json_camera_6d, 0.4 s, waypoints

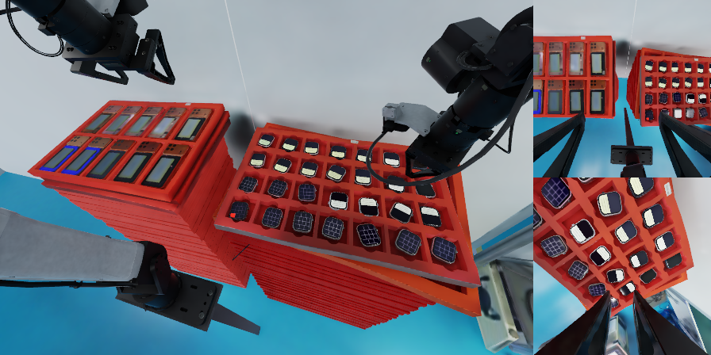R 286 -21 416, 5 47 88, 71 -64 30, 31. L -216 -177 382, 22 18 96, 96 11 -24, 98. Camera 465, -14 -62 -77
{"right": {"position": [0.286, -0.021, 0.416], "rotation": [-0.702, -0.611, 0.365, 0.710, -0.638, 0.299], "gripper": 0.031}, "left": {"position": [-0.216, -0.177, 0.382], "rotation": [0.154, -0.977, 0.149, 0.964, 0.115, -0.241], "gripper": 0.098}}

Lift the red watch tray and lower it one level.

{"right": {"position": [0.191, -0.003, 0.522], "rotation": [-0.958, -0.198, 0.208, 0.284, -0.770, 0.572], "gripper": 0.031}, "left": {"position": [-0.216, -0.177, 0.382], "rotation": [0.154, -0.977, 0.149, 0.964, 0.115, -0.241], "gripper": 0.098}}
